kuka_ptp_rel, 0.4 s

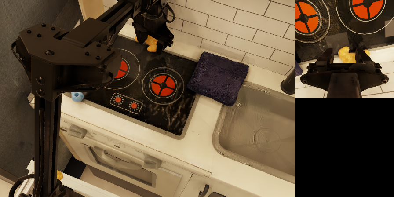R joints 0 31 -7 1 64 12, 396 2 35, 3 -1 -100, 20 98 0, 42. Camera 19 -153 565, 41 18 -89, 40 -92 0

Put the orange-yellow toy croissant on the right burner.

PTP_REL {A1 0.07, A2 1.18, A3 0.98, A4 0.03, A5 -2.18, A6 0.05}
GRIP(40.9)
